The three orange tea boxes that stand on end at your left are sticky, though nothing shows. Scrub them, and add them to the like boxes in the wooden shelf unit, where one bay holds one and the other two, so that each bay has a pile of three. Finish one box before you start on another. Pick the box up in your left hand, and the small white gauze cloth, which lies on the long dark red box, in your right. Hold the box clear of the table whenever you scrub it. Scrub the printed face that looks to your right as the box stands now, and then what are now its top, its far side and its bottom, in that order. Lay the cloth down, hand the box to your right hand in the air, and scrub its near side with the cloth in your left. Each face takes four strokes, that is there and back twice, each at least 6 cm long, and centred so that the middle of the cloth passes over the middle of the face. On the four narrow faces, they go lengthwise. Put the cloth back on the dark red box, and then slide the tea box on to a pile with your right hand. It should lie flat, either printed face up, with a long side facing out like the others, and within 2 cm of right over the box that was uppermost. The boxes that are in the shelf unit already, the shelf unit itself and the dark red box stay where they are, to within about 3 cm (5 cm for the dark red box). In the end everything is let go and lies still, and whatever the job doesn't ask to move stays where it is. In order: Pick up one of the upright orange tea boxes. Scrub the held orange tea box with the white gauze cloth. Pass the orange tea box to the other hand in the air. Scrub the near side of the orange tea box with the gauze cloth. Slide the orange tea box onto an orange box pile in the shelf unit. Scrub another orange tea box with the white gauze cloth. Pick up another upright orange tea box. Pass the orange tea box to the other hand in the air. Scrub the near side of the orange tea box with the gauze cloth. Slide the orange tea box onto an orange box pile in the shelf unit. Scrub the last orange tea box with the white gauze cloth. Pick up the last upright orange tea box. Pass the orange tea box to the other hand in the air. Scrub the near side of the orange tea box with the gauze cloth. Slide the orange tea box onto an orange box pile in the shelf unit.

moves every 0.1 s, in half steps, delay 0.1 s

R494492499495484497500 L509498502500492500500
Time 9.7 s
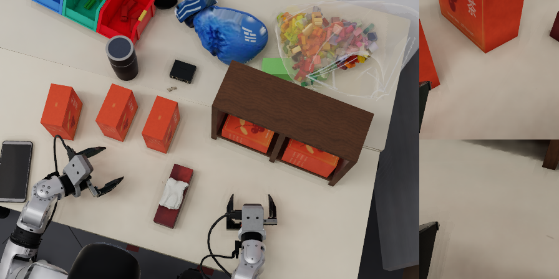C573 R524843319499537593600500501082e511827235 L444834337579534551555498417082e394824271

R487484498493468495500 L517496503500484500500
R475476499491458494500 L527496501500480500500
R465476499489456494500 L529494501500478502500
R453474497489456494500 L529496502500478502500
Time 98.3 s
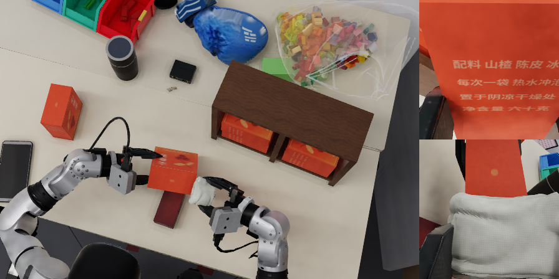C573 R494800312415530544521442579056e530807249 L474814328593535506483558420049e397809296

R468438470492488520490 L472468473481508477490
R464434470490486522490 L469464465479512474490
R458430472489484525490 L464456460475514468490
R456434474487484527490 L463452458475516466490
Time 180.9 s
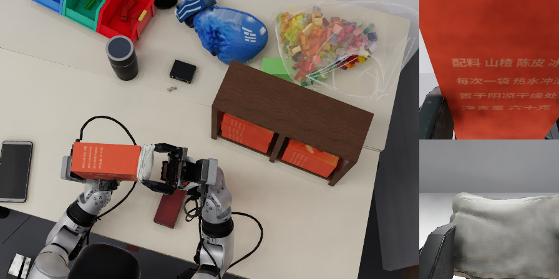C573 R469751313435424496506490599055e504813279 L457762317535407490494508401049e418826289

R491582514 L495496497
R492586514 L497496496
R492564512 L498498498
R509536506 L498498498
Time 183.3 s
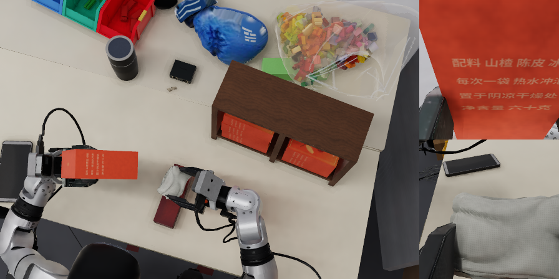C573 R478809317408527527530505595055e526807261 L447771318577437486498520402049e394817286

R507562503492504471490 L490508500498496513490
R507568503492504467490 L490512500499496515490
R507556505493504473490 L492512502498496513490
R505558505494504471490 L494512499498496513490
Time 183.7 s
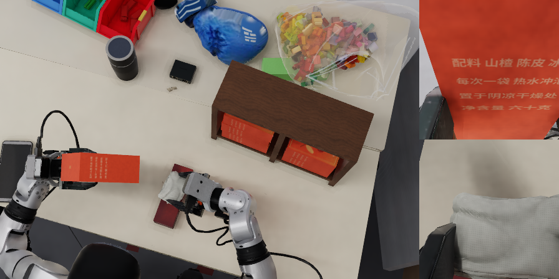C573 R478821316414545525531505595055e526807262 L447773317581444486497520402049e391815285

R503566506493502465490 L494514499499496516490
R499580506494500460490 L493520497500498520490
R500582508495500462490 L495518495500498520490
R500568508497502476490 L495520495498498521490
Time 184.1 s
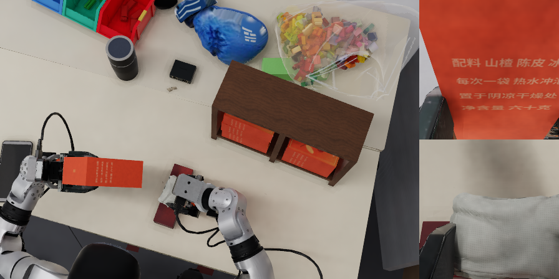C573 R477833317425562522529501596055e524807264 L447776316587452485494520402049e389813283

R502556510500504488490 L497520494498498521490
R502536510499506496490 L497520494500498520490
R502526508 L499518494500498520490
R505514507500506500528 L499520494500498520490
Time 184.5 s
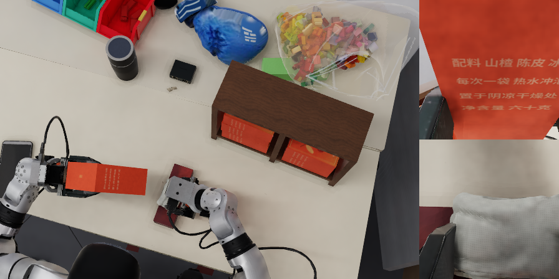C573 R476840317428566521529501596055e523809265 L448780314591462484491519402049e386811282

R507508507502504502528 L499520494498498521490
R509504504500504502523 L501520494498500521490
R507502505500504502505 L501520494498500521490
R519478494 L503520495498500519490
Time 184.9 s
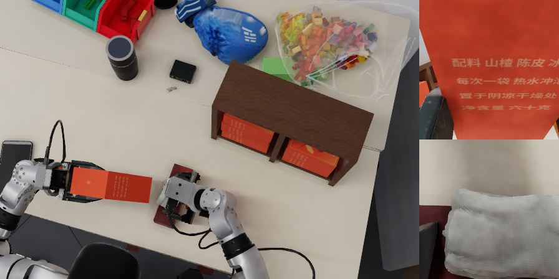C573 R475841318428566522529500596081e523809264 L449784311595476482486518403049e384808281

R531456484 L503522495498500521490
R535438471504504511500 L505520495498500521490
R525432462509502525500 L505524495496500521490
R521432461513502536500 L507524497496502519490
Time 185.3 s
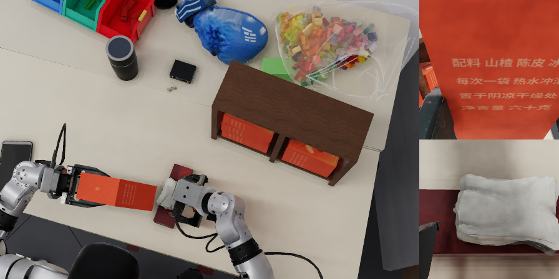C573 R481835313427564524532500595081e526808259 L451788309597487480482516403049e383805281

R517428464518500541500 L507524497496502519490
R517426464521500543500 L509522496498502521490
R519424462523500542500 L509522496498502521490
R519422462523498542500 L509522496498502521490
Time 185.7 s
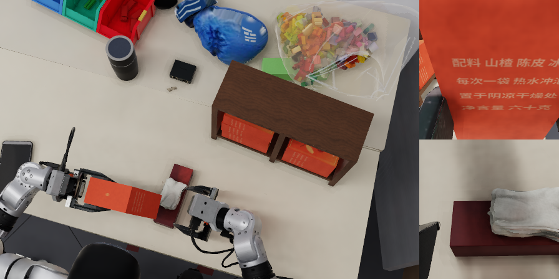C573 R484825306414543529532500595081e528809248 L454792307597499476476513404049e382803282

R519422460523498542500 L512524498498502519490
R519424460523498542500 L512524498498502519490
R517430462520498541500 L512522500498502519490
R511446475516498529500 L507516503497500515490
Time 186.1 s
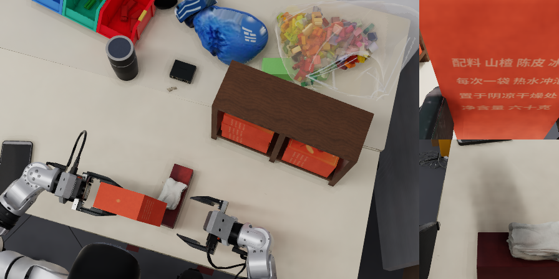C573 R486814299406517531531497595081e528811240 L456797305595510472471510405049e383801284

R508454478513496526500 L511518502496498509490
R506460480511496524500 L515520501497496505490
R506462480509496527500 L516518499
R508474486506500519500 L509512502
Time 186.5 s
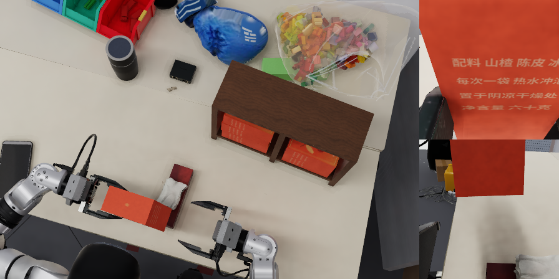C573 R486807296404502528528495596081e526812237 L459800303594514470469508405049e384802285

R506480491505500515500 L507510505
R503484493505498513500 L509508506
R501484494505498515500 L511508504
R501484496503498516500 L509508504
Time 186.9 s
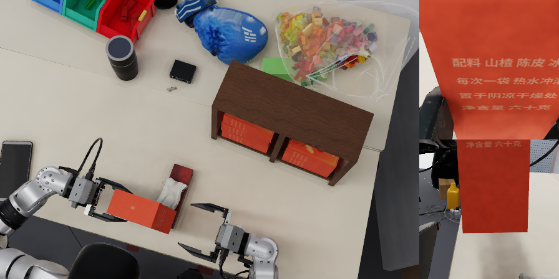C573 R486804295404493527527493596081e525814236 L462802302594514470469509405049e385803285

R504486497503498516500 L507510505
R504486497503498516500 L509508504
R504490497500500512500 L505506507
R504494497499500506500 L502502508
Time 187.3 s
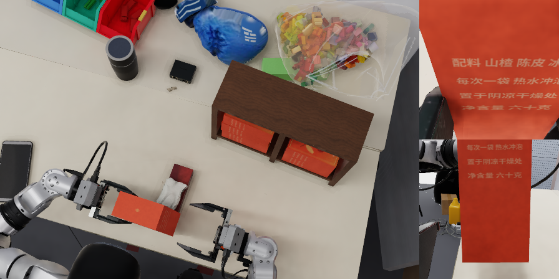C573 R485802294404486525526493596081e524815237 L463804302594514470469508405049e385805286

R504498497 L498498509
R504498497 L498498511
R504498497 L498496509
R504498497 L496496509
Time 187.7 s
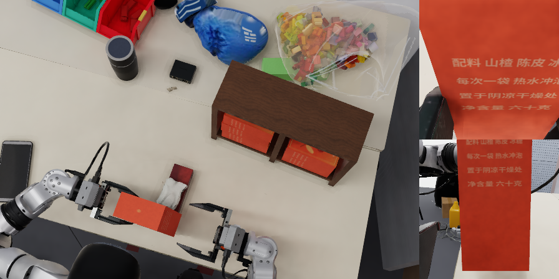C573 R485802294404485525526493596081e524816237 L464804302594514470469508405049e386805286

L496496509
L497498507
hold
hold
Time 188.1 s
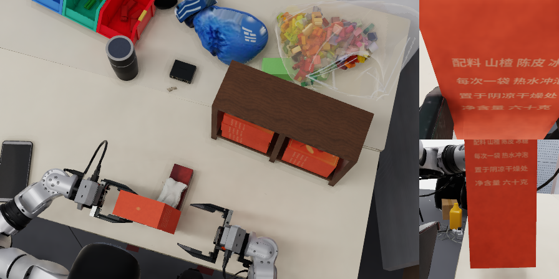C573 R486802294405484525527494596081e524816236 L463804303595514472471508405049e386805286

hold
hold
R471496508
R444490517502500500500
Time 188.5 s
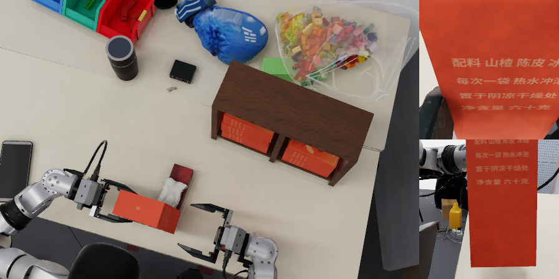C573 R485802294405484525526494596081e524816237 L463804303595514472471508405049e386805286

R444490515
R454498513
R460500512
R463498511
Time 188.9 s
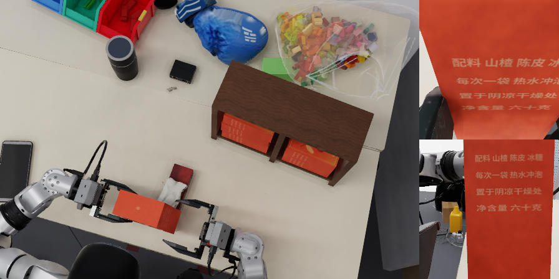C573 R476799296405483525526493596081e523817240 L463804303595514472471508405049e386805286

R471500508
R483502505500500498460
R491502504500498498460
R494502503500498498460
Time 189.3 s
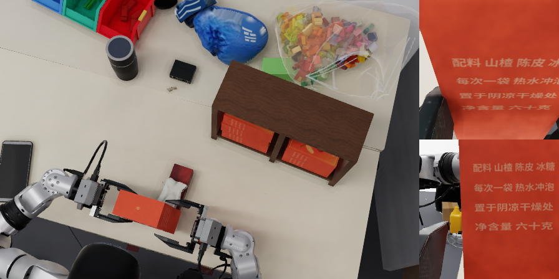C573 R473799297405484525526493596051e523818241 L463804303595514472471508405049e386805286

R496504503500500498460
R496504503502500498460
R496504501502500498460
R496502501500500498460
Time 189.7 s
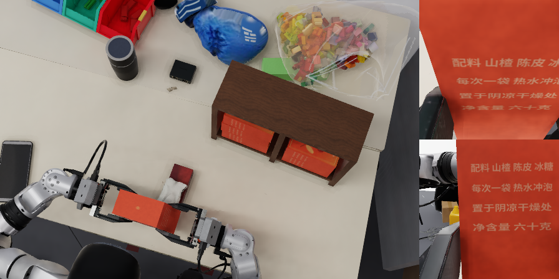C573 R473799297404484525526493596049e523818242 L463804303595514472471508405049e386805286

hold
hold
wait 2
L502498500500502500533
L502498498500502500533
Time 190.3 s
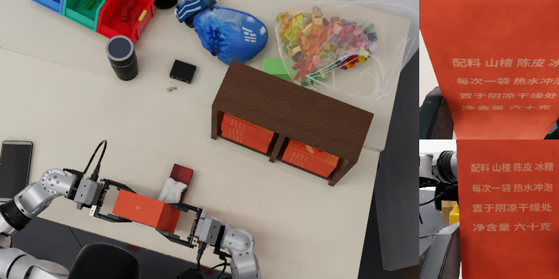C573 R473799298404485525527493596049e523818242 L463804303595514472471507405053e386805286

L500498498500502500529
R502494500 L500502498498500500509
R502496500
R502496500
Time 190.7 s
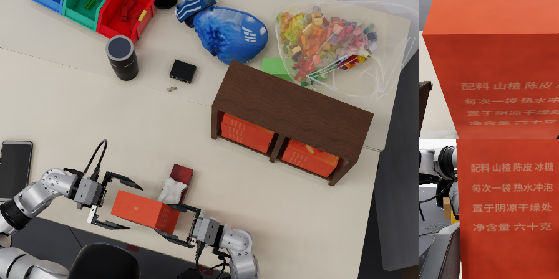C573 R472800297404486524525494597049e523818242 L463804303595514472471508405081e386805286

R502496500
hold
hold
R532498498501500504490 L485510519501500504500
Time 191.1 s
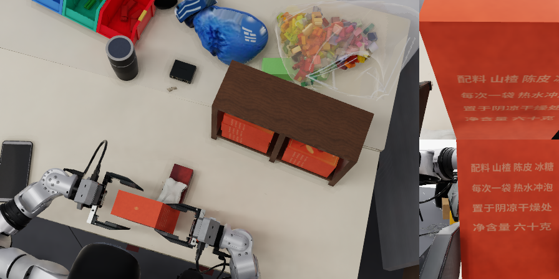C573 R472800297404486524526493596049e523817241 L463804303595514472471507405081e386805286

R562496494502502508490 L472518536502498508500
R564496496500502508490 L472520542504496509500
R551490500502506520490 L492528542510494520500
R542486504504510532490 L512536542513494534500
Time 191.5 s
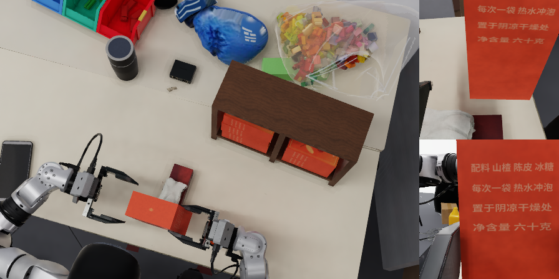C573 R481799296405480525527494596049e523818239 L460807308594518473471506404081e387804288

R540484508504512542490 L529556545511494545500
R541484510504512542490 L536572546506492550500
R528488507504508530490 L525560536503494536500
R528488507503508528490 L525562534503494534500
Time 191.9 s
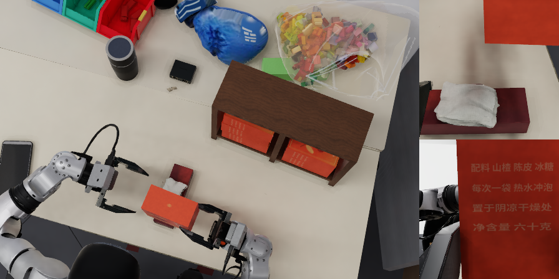C573 R487796298415458531535498594049e519821239 L466815314588541475471504404081e393803295

R528486507503506528490 L531564535505496536500
R526488507503506528490 L533556532507498533500
R526488507503506528490 L528558527507498535500
R524486508505504527490 L523556522507500533500
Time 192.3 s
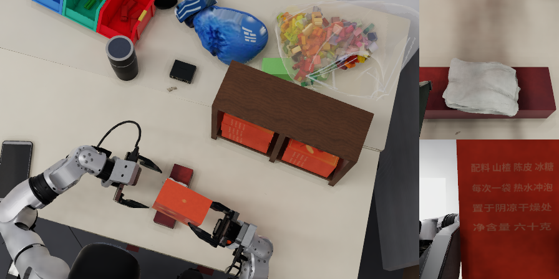C573 R492793300424444534539502592049e516824239 L472824318579556475470500405081e400803301

R522486508505504526490 L524550518506502531500
R516490507503502518490 L513536516506500521500
R516490507504502522490 L505518513505500513500
R518488509505502524490 L500504512505498505500
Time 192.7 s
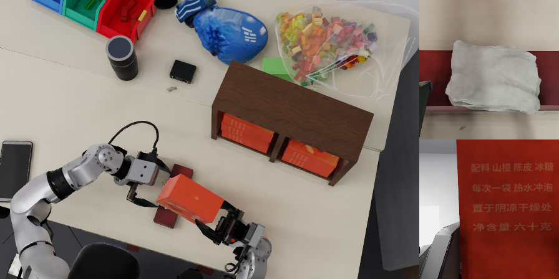C573 R495791301433434534542505591049e514826241 L475831319570566475469497405081e406803305

R518488509505502526490 L502498510
R511492506503502518490 L502496508
R509492504503500518490 L502496508
R509490506503500518490 L501496506
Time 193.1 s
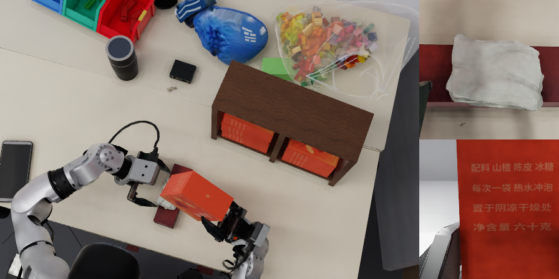C573 R498789302443425533543507590049e511828242 L475831319570567475469497405081e406803305

R512490508504500520490 L501494506
R510490508504500522490 L501494504
R505494505503500516490 L501496504
R498496502502498508490
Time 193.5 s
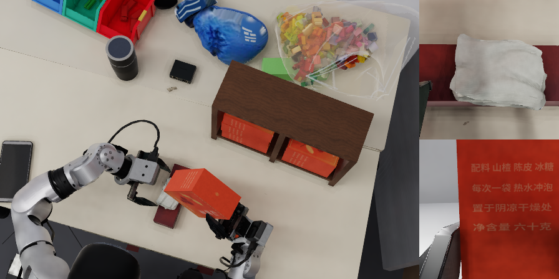C573 R501787303454417532544511589049e509829244 L475831320570568476469498405081e406802305

R494500501
R494500501
R494500501
R494500501
R492500500
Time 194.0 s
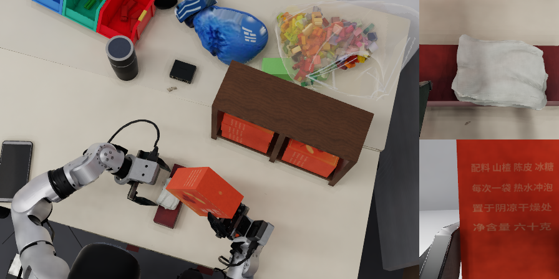C573 R502787304455417533544511589049e509829244 L475831320570568477469499405081e406802305

R494502501
R496500501
R496500501
hold
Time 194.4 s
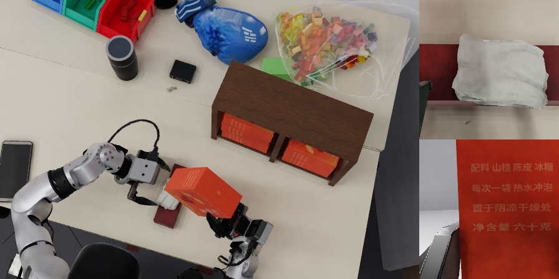C573 R501787304454417532542511590049e509829244 L475831320570568477470499405081e407803305

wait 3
L513516493500510500500
L526532489500518500500
L528542486500516500500
L520542490500508502500
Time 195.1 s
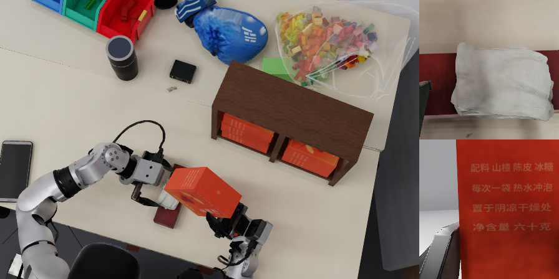C573 R501787304454417532542511590049e509829244 L479835319569567472463499407081e409804305

L513534491
L511528492
L507522493
L505518493
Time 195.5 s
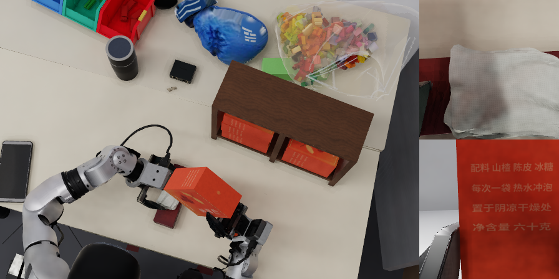C573 R501787304454417532542511590049e509829244 L480839318568568472463499407081e412806305

L503512493
L503508493
L503506493
L503506493
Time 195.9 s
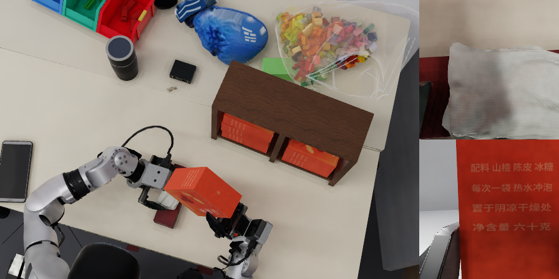C573 R501787304454417532542511590049e509829244 L481840318568568472463499407081e412807305

L500506492498502500460
L501504494498502500460
L501504494500502500460
L501502496500502500460
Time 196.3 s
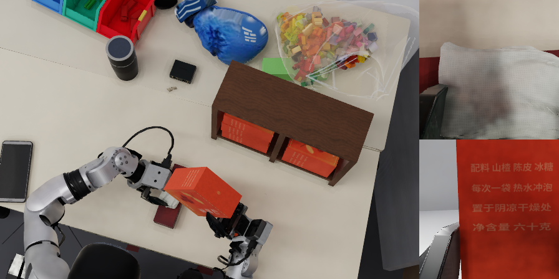C573 R501787304454417532542511590049e509829244 L481840318568568472463499407055e412807305

L499502496500502500460
L500502498500500500460
hold
hold
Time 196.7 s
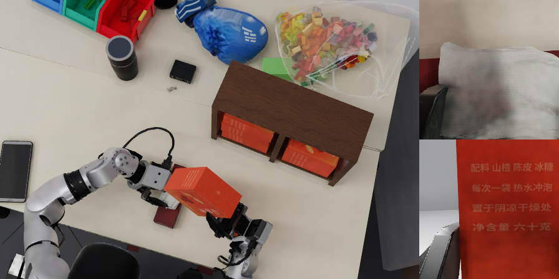C573 R501787304454417532542511590049e509829244 L481840317568568471462499408055e412807305

L487480505
L471462508
L463436509492494489490
L467420507483488477490
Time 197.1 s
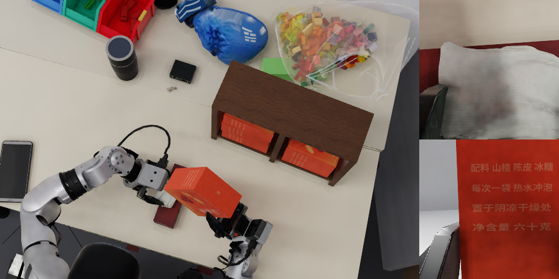C573 R501787304454417532542511590049e509829244 L477836319568568473463500407055e409805304

L476430505483488475490
R498500500 L480426504484490472490
R494500501 L482418503484492471490
R492500502 L478416504484490471490
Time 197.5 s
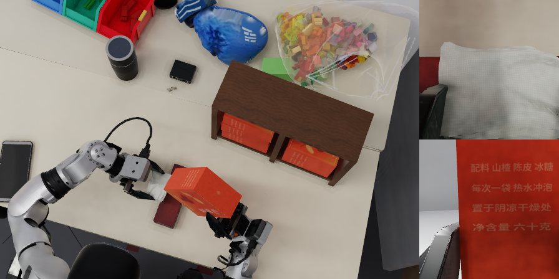C573 R500786304454417532542511590049e508829244 L473824320579554472468497405055e403804303

R490500502 L482412501482492471490
R490500502 L482410503482494471490
R490502502 L484410503482496471490
R489502504 L486410503482496471490
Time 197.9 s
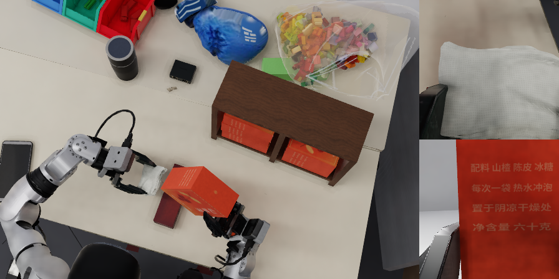C573 R499786304454417532542511590049e508829245 L470810320588537470470494405055e400802302

R489502504 L489408504480496469490
R491500504 L491414504482498471490
R488500502 L494412503482500469490
R488500502 L500410500479504467490
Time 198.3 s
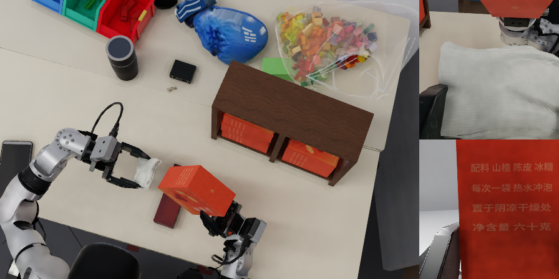C573 R497787305454417532543511590049e507830245 L469796321593519469470491405055e400801302

R488498502 L502424500480504473490
R491500504 L508434498480506473490
R491500504 L510444498481506475490
R491500504 L514448497483506475490
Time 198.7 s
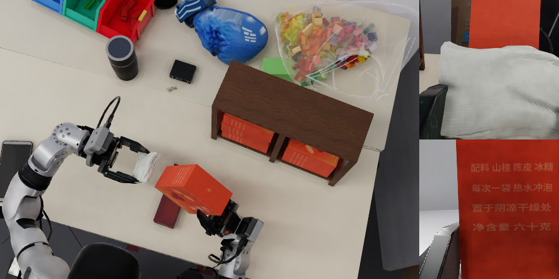C573 R496787305454417532543511590049e506830245 L471784320594500465465487407055e402800304

R492500502 L508462498487504484490
R492498502 L509470496487504486490
R494498501 L511476496487506488490
R494500501 L513478493489506488490
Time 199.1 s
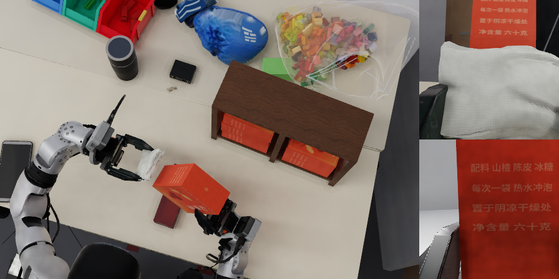C573 R495787305454417532543511590049e505830245 L473779320592489463462484409055e405802305

R494500501 L511482496490504490490
R494500501 L509482496492504489490
R494500501 L509482496492506489490
R494498501 L509482496492506489490
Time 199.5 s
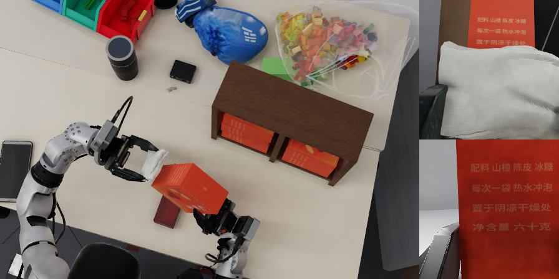C573 R494787306454417532543511590049e505830245 L476776319591482461459483411055e408803305

R496498501 L507484497494504491490
L504488497497502494490
L500490498
L498492498
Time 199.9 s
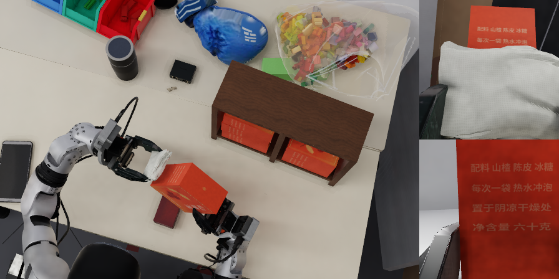C573 R494787306454417532543511590049e505831245 L477776319590479461457481412055e410803306

L498492498
L498492498
L500494498
L500496500
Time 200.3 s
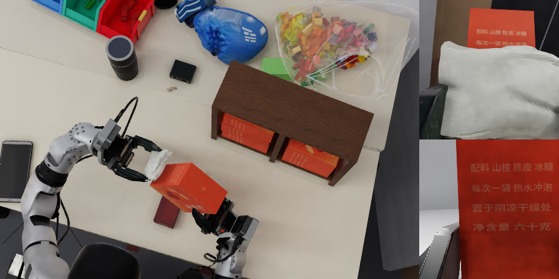C573 R494786306454417532542511590049e505831246 L477775318589478460456482412055e410803306

hold
hold
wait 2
L494530499
L489560498
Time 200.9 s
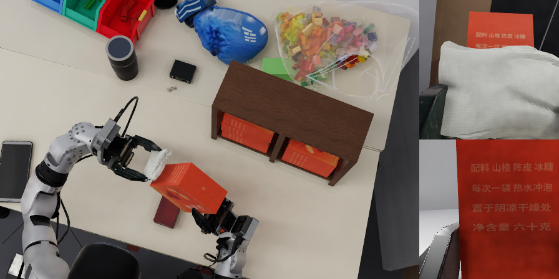C573 R494786306454417532542511590049e505831246 L476775319589477460456482412055e409804305

L491562498
L502546491
L510532488
L526500485
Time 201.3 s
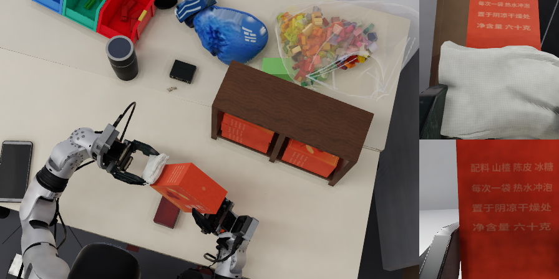C573 R494786306454417532542511590049e505831246 L475784318589477461456482412055e409808303

L539466482
L534464485
L533462481497504505490
L538454484497502505490
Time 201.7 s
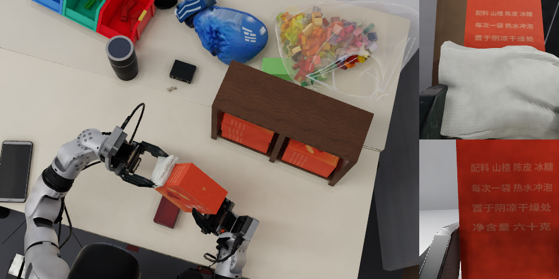C573 R494786306454417532543511590049e505831246 L481777316589477461457484411055e412806305

L543446481497502505490
L545448481495502505490
L546448483495502505490
L532466488495502505490
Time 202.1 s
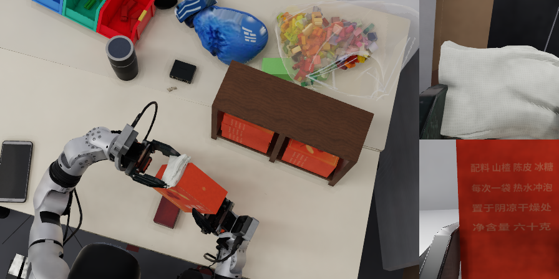C573 R494786306454417532543511590049e505831246 L488765313589477461457485411055e417802308

L502516500495502505490
L473556509497502505490
L475552507
L473556507
